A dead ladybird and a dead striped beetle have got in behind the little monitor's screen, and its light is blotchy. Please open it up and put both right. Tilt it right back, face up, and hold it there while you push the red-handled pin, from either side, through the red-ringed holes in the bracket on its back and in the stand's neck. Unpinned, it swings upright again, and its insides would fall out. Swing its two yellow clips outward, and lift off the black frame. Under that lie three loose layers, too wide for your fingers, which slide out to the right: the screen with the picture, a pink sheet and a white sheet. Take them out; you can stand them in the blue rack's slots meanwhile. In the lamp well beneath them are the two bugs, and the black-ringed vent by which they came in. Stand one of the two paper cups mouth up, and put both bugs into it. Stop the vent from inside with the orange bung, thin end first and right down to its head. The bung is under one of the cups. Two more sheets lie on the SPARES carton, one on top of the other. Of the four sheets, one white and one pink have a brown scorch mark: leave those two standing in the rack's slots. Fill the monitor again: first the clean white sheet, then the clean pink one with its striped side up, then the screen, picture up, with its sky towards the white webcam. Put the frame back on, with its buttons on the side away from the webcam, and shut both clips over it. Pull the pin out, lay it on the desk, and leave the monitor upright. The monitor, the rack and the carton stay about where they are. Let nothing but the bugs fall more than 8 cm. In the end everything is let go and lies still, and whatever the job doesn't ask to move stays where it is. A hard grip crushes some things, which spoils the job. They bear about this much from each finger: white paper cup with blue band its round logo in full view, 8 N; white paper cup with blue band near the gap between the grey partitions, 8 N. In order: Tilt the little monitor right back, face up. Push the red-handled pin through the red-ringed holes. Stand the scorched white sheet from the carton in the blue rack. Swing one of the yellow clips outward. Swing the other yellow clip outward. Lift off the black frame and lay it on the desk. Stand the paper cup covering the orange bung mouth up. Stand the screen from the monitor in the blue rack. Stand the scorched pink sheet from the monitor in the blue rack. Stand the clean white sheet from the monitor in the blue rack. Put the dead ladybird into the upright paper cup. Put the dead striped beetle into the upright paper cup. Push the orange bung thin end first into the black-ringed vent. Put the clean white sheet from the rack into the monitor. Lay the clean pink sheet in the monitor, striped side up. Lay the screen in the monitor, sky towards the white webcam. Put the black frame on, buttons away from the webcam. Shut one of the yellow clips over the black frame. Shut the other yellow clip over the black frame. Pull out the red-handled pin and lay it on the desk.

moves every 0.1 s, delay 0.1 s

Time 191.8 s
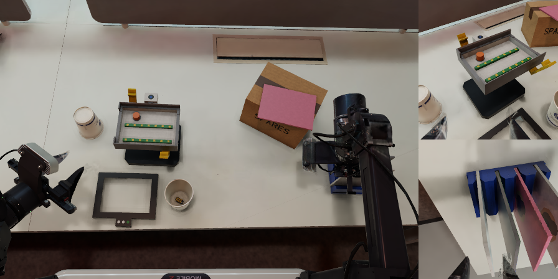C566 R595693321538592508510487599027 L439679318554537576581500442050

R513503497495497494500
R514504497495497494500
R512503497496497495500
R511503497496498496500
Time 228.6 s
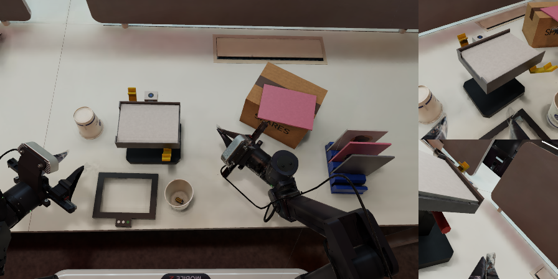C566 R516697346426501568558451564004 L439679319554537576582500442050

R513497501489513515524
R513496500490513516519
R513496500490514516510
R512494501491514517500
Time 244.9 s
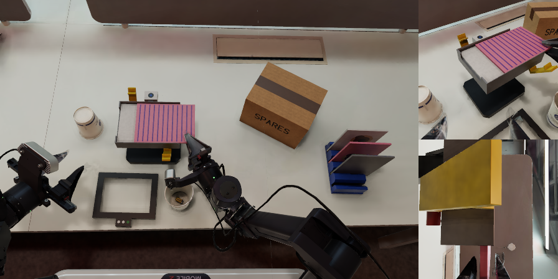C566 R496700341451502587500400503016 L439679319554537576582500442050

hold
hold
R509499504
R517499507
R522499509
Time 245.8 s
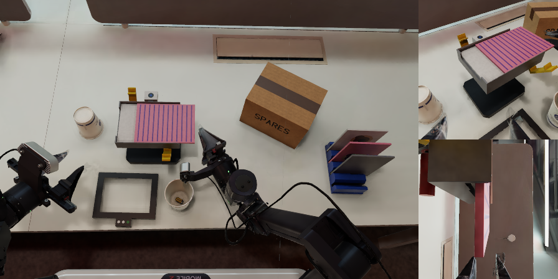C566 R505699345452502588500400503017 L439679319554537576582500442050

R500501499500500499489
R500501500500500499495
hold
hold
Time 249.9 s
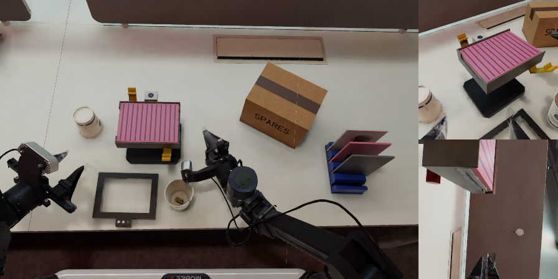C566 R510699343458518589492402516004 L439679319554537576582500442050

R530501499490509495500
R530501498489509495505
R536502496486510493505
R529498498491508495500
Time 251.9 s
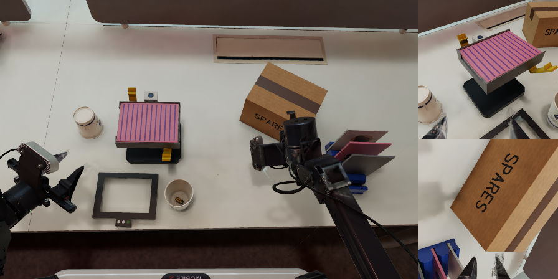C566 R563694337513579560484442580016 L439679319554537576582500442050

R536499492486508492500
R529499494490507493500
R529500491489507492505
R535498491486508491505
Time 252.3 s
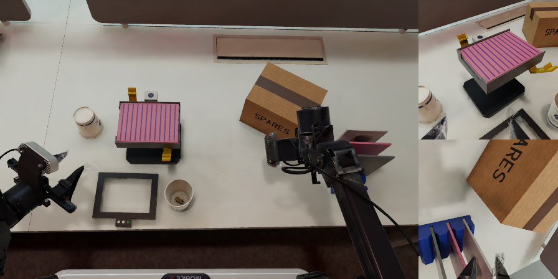C566 R572693335522585547486455588018 L439679319554537576582500442050

R530498493490507493500
R530499491489507492500
R536498490486508491500
R532498491488507492500
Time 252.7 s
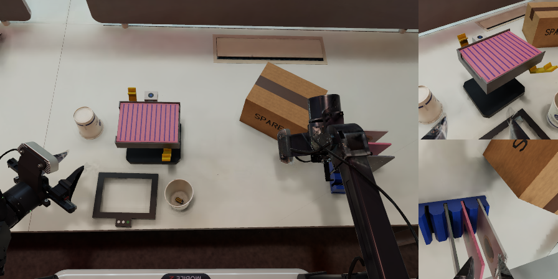C566 R581692335532588535491466594020 L439679319554537576582500442050

R532501489488506493500
R534503490488506493500
R534504490488507492500
R528505491490505493500
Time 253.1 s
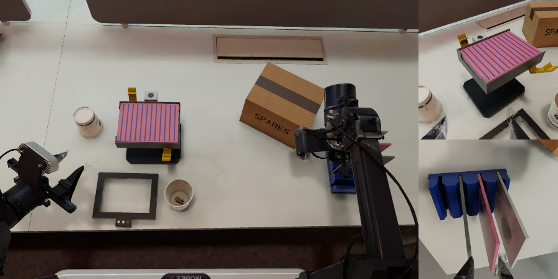C566 R594693333542589518498481598020 L439678319554537576582500442050

R523504492493504495500
R521504493494503495500
R518503494494502495500
R515502494495502496500
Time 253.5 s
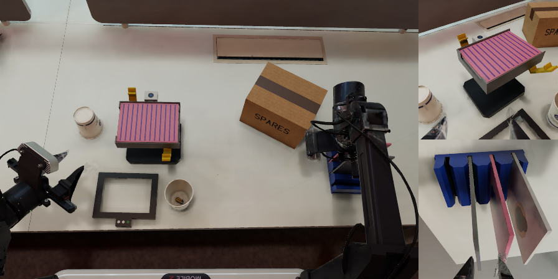C566 R600695332545589511501488599020 L439679319554537576582500442050

R514501494496502496500
R513501494496502496500
R513501494496502496500
R513501495496502497500
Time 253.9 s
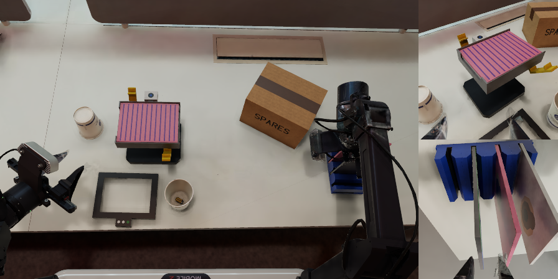C566 R604696331547588507502490599020 L439679319554537576582500442050

R511501495496502497500
R508500495497501497500
R506499495497501497500
R505499495498501497500
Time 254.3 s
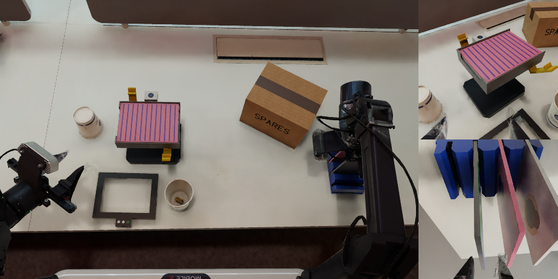C566 R605696331547588506503492600020 L439678319554537576582500442050

R505499495498501497500
R505499495498501498500
R505499495498501498500
R505499495498501498500
R504499495498501498500
R504499495498501498500
R504499496
R504499497
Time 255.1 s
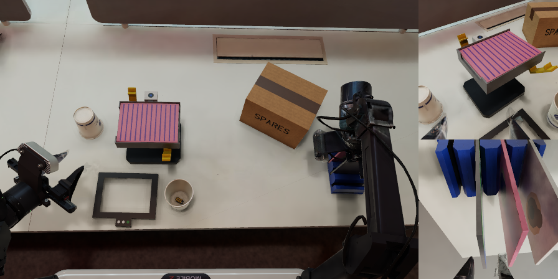C566 R606696331548588505504492600020 L439678319554537576582500442050

R503499497
R503499497
R503499497
R503499497
R503499497
R503499497
R502499498
R502499498
hold
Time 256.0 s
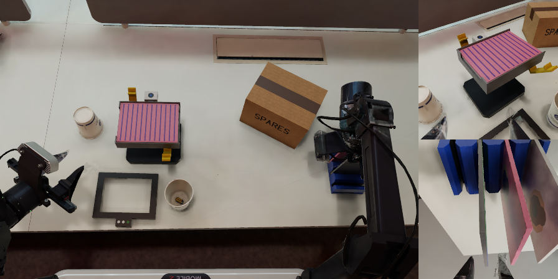C566 R606696330549587504504493600020 L439678319554537576582500442050

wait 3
R505507500496500499500
R509514499493500500500
R510518499494500500500
R509516499496499500500
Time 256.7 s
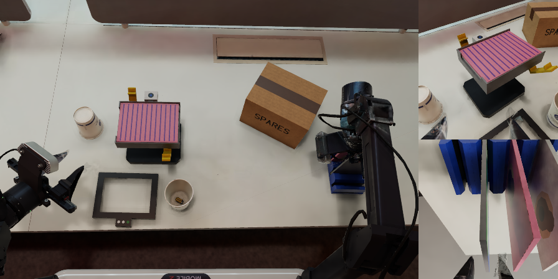C566 R609699330549587499505499600020 L439678319554537576582500442050

R508515501
R508515501
R504510502
R501504502
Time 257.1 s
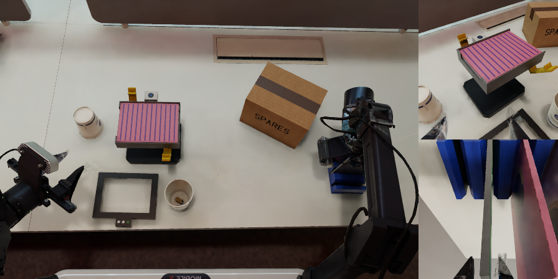C566 R612705329549587497504501600020 L439678319554537576582500442050

hold
hold
R500501500500500500480
R500501500500500500480
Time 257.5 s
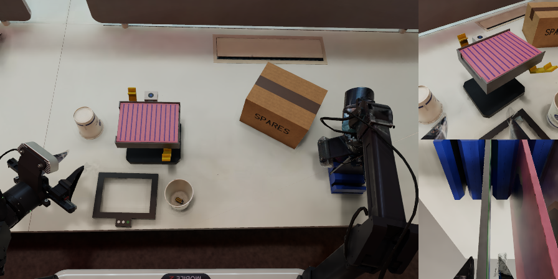C566 R612705330550587497504501600008 L439678319554537576582500442050

R499501500500500500492
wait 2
R500501500500500500495
R499494498502499500495
R499486497504499500496
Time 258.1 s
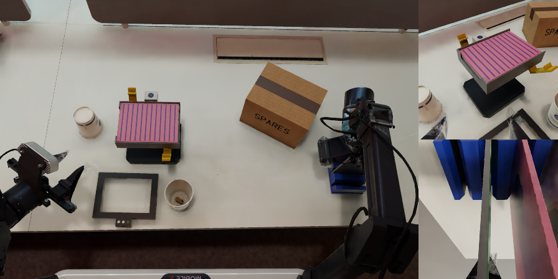C566 R612705330550587497504501600005 L439678319554537576582500442050

R498479495505499500495
R499475493506499500496
R493477489508499500495
R487479485509499500495
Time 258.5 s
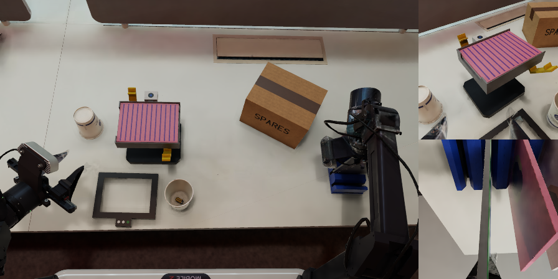C566 R611698327550587503503494600005 L439678319554537576582500442050

R484486486507500500495
R485493490505500501495
R488498491504501501495
R490498493503501500495
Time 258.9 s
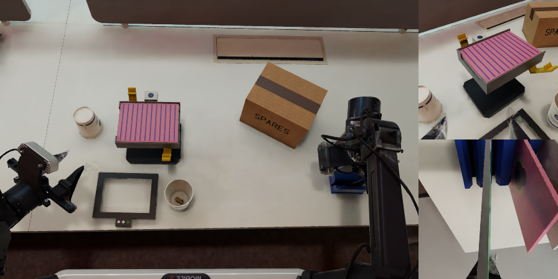C566 R606694321550586510502487599005 L439678319554537576582500442050

R492497495503501500496
R494497496
R494497495503501500495
R494497495
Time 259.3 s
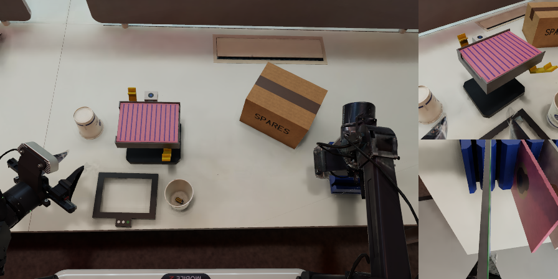C566 R603693320549586512502485599005 L439678319554537576582500442050

R494497495
R497497497502500499495
R499498498
R501498500
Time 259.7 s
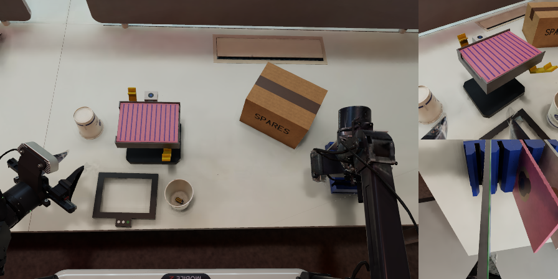C566 R601693318549586513502484599005 L439678319554537576582500442050

R501498501
R501497502
R501497501
R501497501
R501497501
R501497501
R501497501
R501498502
R501499502
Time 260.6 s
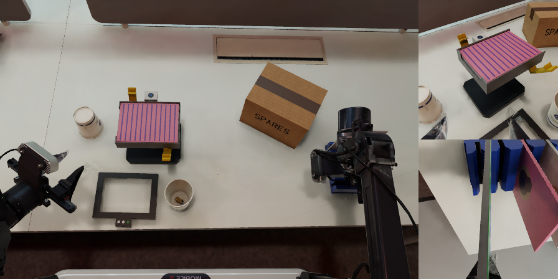C566 R601693318549586514502483599005 L439678319554537576582500442050

hold
hold
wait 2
R485498502505497504495
R470497503510493509496
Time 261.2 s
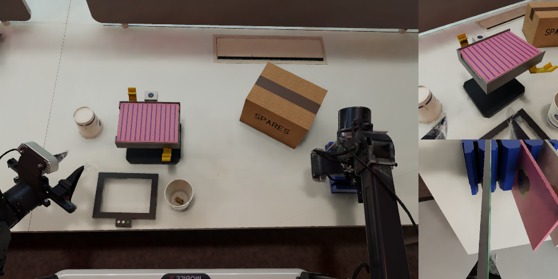C566 R601692318549586515502482598005 L439678319554537576582500442050

R471498503509494509495
R470499504509493510495
R465499505511492511496
R471499504508493509495
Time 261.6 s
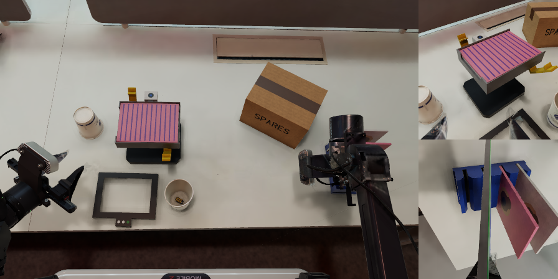C566 R590691319539587530496470595005 L439678319554537576582500442050

R471499506509493510496
R466499507512492511495
R459496508515489514495
R460495510515489514495
